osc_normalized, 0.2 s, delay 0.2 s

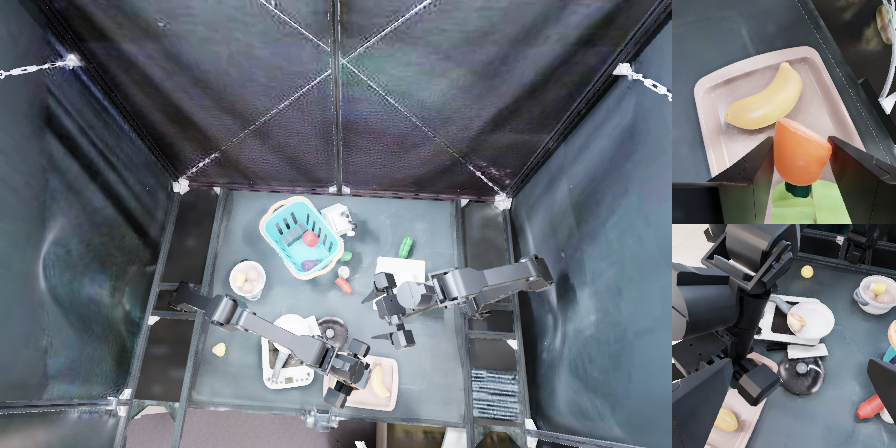R -93 -120 305, -22 75 -62, 96 28 0, 86. L -233 -98 85, -26 -51 -82, -91 42 2, 30. Camera -270 -59 1351, 38 3 -92, 3 -100 -2

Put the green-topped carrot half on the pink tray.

[0.000, 0.000, 0.000, 0.000, 0.000, 0.000, -1.00, -0.007, -0.016, -0.014, 0.000, 0.000, 0.000, 0.43]
